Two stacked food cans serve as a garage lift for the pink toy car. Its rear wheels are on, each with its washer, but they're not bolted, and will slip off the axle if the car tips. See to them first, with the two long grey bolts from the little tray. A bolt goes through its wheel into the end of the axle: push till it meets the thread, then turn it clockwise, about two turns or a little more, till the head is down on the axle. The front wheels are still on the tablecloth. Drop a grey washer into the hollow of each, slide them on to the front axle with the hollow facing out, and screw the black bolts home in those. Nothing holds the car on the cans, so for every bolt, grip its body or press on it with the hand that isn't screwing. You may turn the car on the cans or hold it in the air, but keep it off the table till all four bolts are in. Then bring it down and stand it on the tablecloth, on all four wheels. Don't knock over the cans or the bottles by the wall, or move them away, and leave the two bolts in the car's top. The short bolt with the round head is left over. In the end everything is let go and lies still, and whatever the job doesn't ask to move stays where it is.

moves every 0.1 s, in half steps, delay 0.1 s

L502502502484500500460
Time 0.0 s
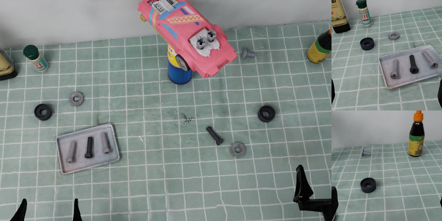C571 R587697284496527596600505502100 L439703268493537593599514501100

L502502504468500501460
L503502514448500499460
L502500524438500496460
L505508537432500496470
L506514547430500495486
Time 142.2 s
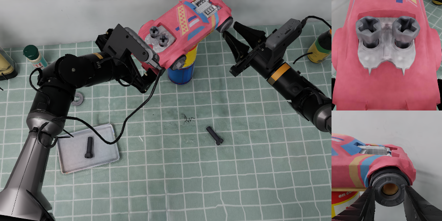C571 R537681361433501575575501567027 L492678342558564550566500425093

R495502512
R497506510
R497506510
R495504510
R495504512
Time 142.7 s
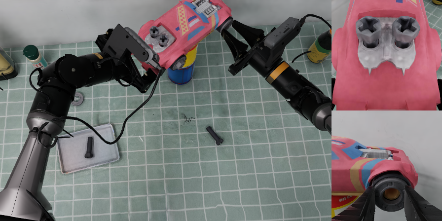C571 R537681362433500575575501567027 L492678342558564550566500425093

R497502510
R497502508
R497502506
R497502506
R495502506
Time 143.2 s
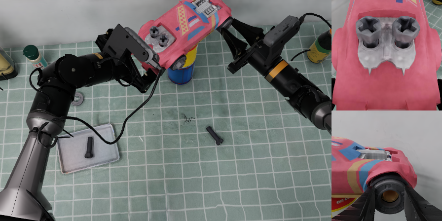C571 R536681362433501575575501567027 L492678342558564550566500425093

R497500506
hold
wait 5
R498502502
R498502504
R498502504
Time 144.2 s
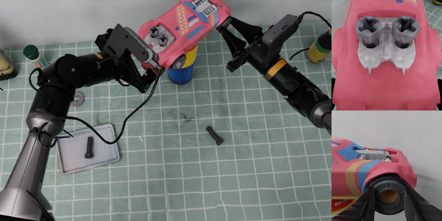C571 R536681363434501575575501566027 L492678342558564551566500425093

hold
hold
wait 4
R518500482 L502500498500500500507
R538500463
R520512417491496507500
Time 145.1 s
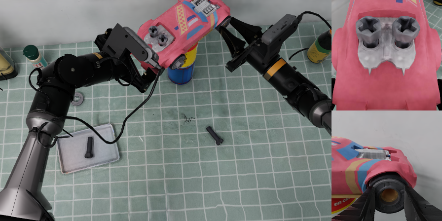C571 R537682362434502575575502566027 L492678343557564551566500425093

R499516381484494517500
R465526356473492526500
R446532352467494531500
R438534352463494533500
R439534354459496532500
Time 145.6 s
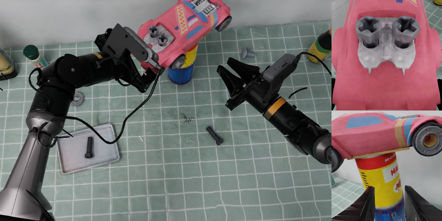C571 R531690336431509572572526565027 L492678343557564551566500425093

R443532354457498532500 L500500498500500500514
R445532356453498532500 L500502500500500500507
R452532367453498528500 L491492493500500500505
R459532376454498524500 L479480488
R470528395458498520500 L470470481
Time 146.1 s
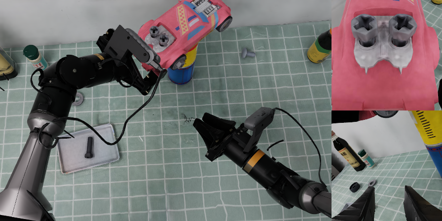C571 R520697309427518566563556554027 L493679342558564550565500424099

R478524410462498517500 L466466479
R490516433473498512500 L446468471496494500500
R497512449481500508500 L429472463492490499500
R503506470490500503500 L411526464472472497500
R507502487 L401580465456458496500
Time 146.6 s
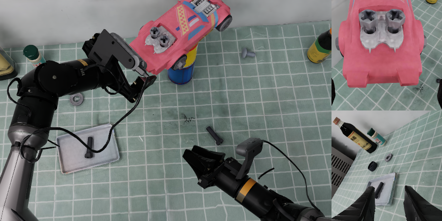C571 R514702294425526561556572539027 L484673334557566549567496426099

R507500493 L409626463440450500500
R507498495 L418642458435452506500
R507498495 L428640453434454514500
R507498495 L434642450432456520500
R506498497 L433638445433456528500
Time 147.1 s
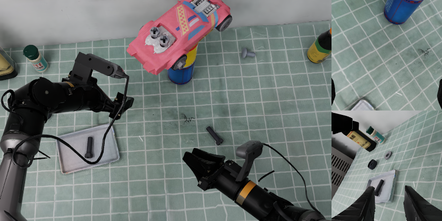C571 R515702293425526560557573539027 L469698324540586532587476457099

R504496498 L431632441435456534500
L433614443442460537495
L433600445450462540495
L440578456460468536494
L445562463469472533494
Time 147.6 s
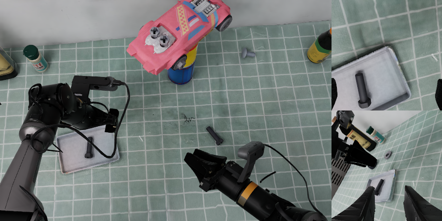C571 R515702293425526561557573539027 L457719313513599504599488489093

L456546474477480526494
L464536481484484523494
L475524490491490515494
L484516495493494507494
L490512497496496504494
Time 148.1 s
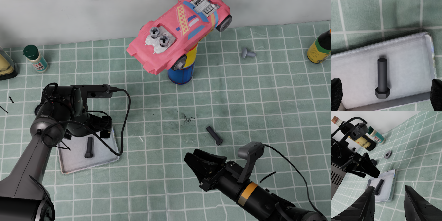C571 R515702293425526560557573539027 L452724310501600495600499498083

L492510497496498504494
L492508497498498502494
L492510497498498502494
L492508499498498502494
L494506499498498502494
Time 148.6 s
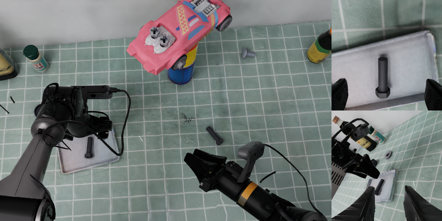C571 R515702293425526560557573539027 L452725309500600494600500499071

L494502501500498502494
L496500502500500500494
L498498502500500500494
L500498502500500500494
L500498502500500500494
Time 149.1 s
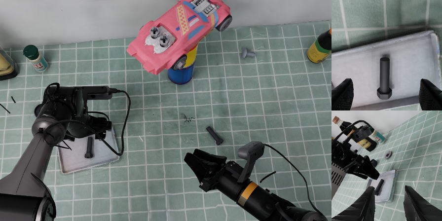C571 R515702293425526560557573539027 L452726309500600493600500499060

L500498502500500500494
L500498502500500500494
L500498502502500500494
L500498502502500500494
L500498502502500500494
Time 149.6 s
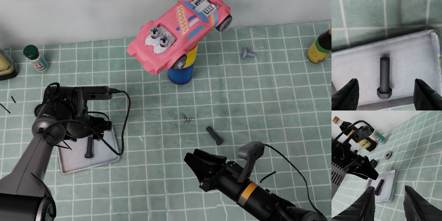C571 R515702293425526560557573539027 L452726309500600493600500499050

L500498502502500500494
L500498502502500500494
L500500502502500500494
L500500502500500500494
L500500502500500500494
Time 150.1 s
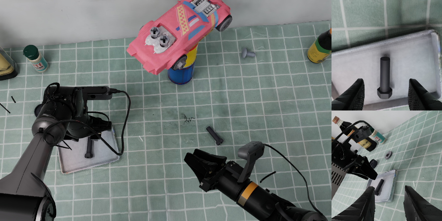C571 R515702293425526560557573539027 L452726309499600493600501499040

L500500500500500500494
L500500502500500500494
L500500502500500500494
L500500500500500500494
L500500502500500500494
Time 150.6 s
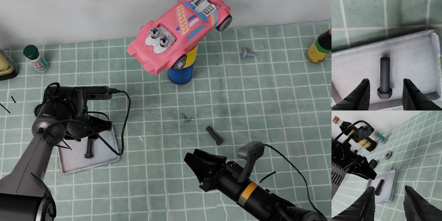C571 R515702293425526560557573539027 L452726309499600493600501499028

L500500502500500500495
L500500500
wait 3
L498516500
L496532500500498498500
L494546497
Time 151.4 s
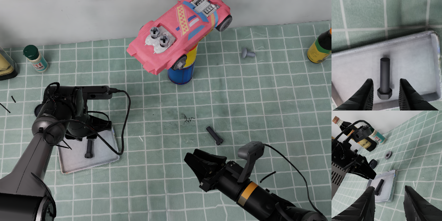C571 R515702293425526560557573539027 L452726309499600493600501499023

L495554493
L499550494
L503544494
L503534494
L505528494
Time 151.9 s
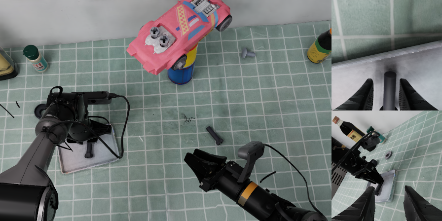C571 R515702293425526560557573539027 L450735309499600493600501500023

L505518494
L505512494
L505508494
L505506492
L505506492
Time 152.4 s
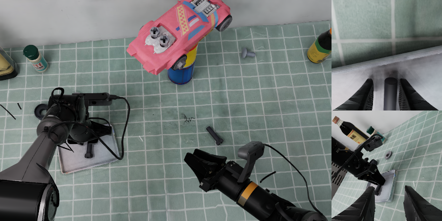C571 R515702293425526560557573539027 L450737309499600493600501500023

L505506494
L502504498500502500477
L502502498500502500477
L500502498500500500490
L500502498500500500490
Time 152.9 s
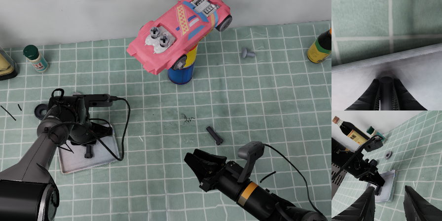C571 R515702293425526560557573539027 L451737308500600493600500500011

L500502498500500500490
L500474502
L500448504
L532430501505482486490
L566416502513464471490
L588430504516446459490
L597450499514436455490
L604458502514434453490
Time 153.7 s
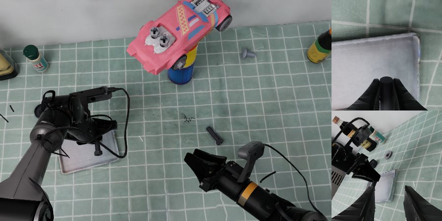C571 R515702293425526560557573539027 L459728308515599499597486519011

L608454508514432453490
L617440511515432451490
L623430512515434449490
L622424505513440451490
L619422499510444453490
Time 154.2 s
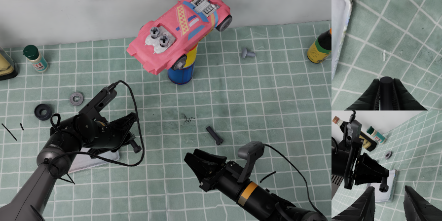C571 R515702293425526560557573539027 L482720307540589519571456556011

L601426493506454456490
L587432490504462462490
L563444492503472470490
L545454492502478478490
L526466496503488486490
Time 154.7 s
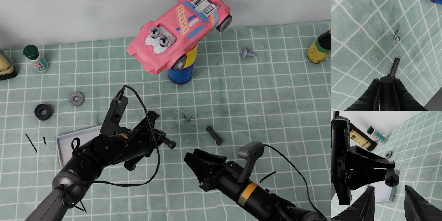C571 R515702293425526560557573539027 L500710305553577535538441571011

L514474499503494490490
L510478501505498494490
L508480501
L508480503
L508480503
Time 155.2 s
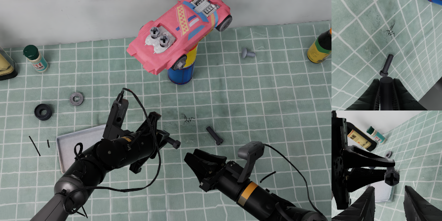C571 R515702293425526560557573539027 L501709305554576537534440573011

L506482503
L506486503
L504490502
L504494502
L502496502
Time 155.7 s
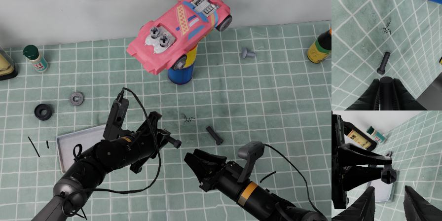C571 R515702293425526560557573539027 L502707305554575538534439571011

hold
hold
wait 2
R491502513498498502500
R482502524496496502500
R477502528494496503500
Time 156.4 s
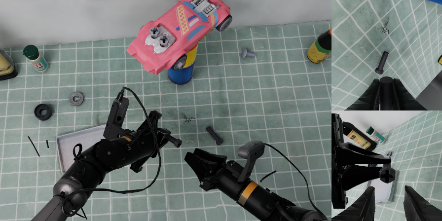C571 R515702294424526560556573539027 L502707305555574538534438571011

R474504524494496501500
R476510518494498499500
R480512516494498497500
R482512516494500497500
R485512513
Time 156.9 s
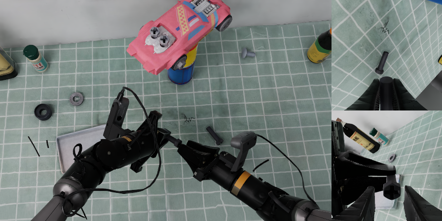C571 R511701298423525558554574540027 L502707305555574538534438571010

R485514511
R483514510
R485512509
R489510505
R492508503
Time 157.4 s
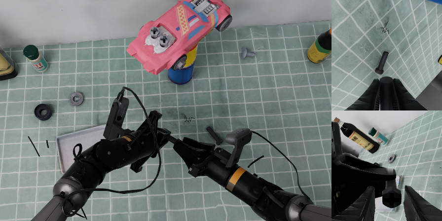C571 R509702300423525558554574539027 L502707305555574538534438571010

R494510501
R494510501
R496510502
R496506502
R498504502498500500481
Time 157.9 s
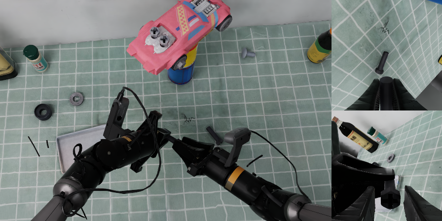C571 R509702300423526558555574539027 L502707305555574538534438571010

R498502500498500502481
R500502500500500502490
R500502500500500502491
R500502500500500502491
hold
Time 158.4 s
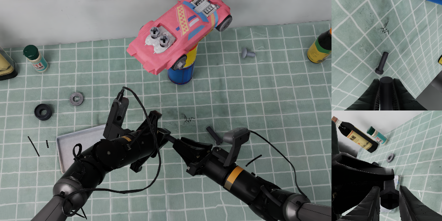C571 R508703300423526558555574539018 L502707305554574539534438571010

hold
hold
hold
L502500498498500500520
L502500498498500500520
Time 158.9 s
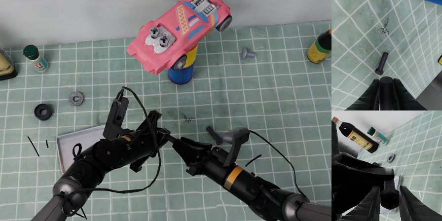C571 R508703300423526558554574539018 L502707305554574539534438571012

L502500500500500500515
hold
hold
hold
hold
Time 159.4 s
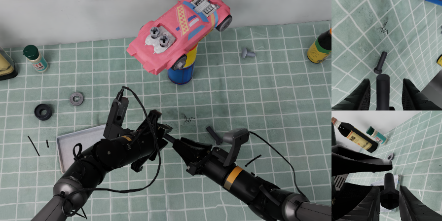C571 R508703300423527558554575537018 L502707305555574539533438572029

hold
R500496500
R500496500 L485482491
R500496500 L472462481
L457438488513514507500
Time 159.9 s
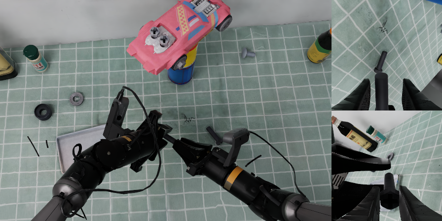C571 R508704300423527558555575538018 L501704304555574539535437570029

L446428501525528516500
L454436522538542524500
L464444537546550528500
L472454544549552531500
L474458546549552533500
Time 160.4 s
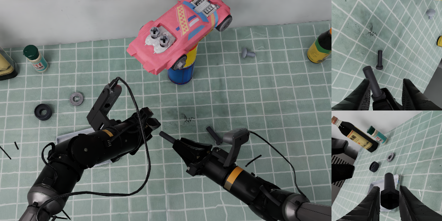C571 R508703300423526558554575538018 L494693306556573540557431545029

L473464548547552533500
L473468550547552535500
L473468550547552535540
L473466550547550535540
L475464552547550535540
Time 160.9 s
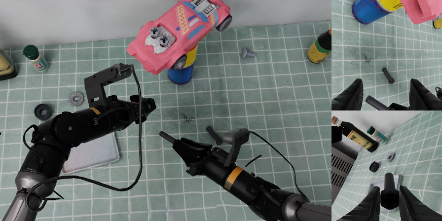C571 R508703300423526558554575538018 L490683316556570544580440494053

L477464552549550535536
L479464554549550535524
L481466554549548535509
L483468553545544532500
L485470551541540532500
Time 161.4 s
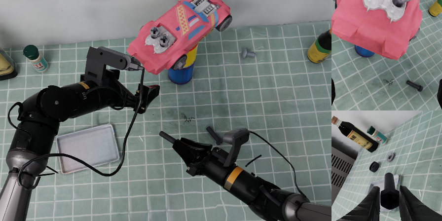C571 R508703300423526558554575538018 L487674327557566549579474444099

L486476543534534527500
L486482537528528523500
L487490527519520516500
L490494521513514509500
L491500513508506505500
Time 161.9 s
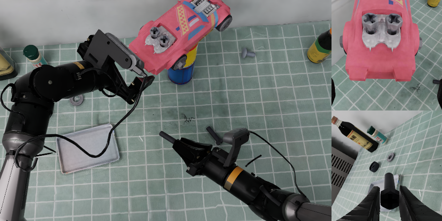C571 R508703300423526558554575538018 L486669333557565551568498426099

L493504509
L493504507
L493504507
L493504507
L493504507
L495504508
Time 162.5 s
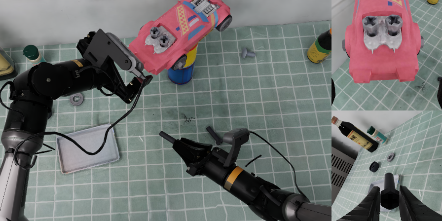C571 R508703300423526558554575538018 L485669334557565551565502424099

L497502506
hold
hold
hold
hold
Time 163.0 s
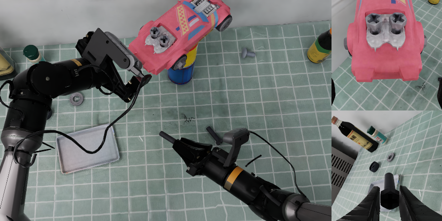C571 R508703300423526558554575538018 L485669335557565551566501425099

L511510509500494498500
L525522516500490498500
L530532523500490500500
L534538519
L527536515
L515526507
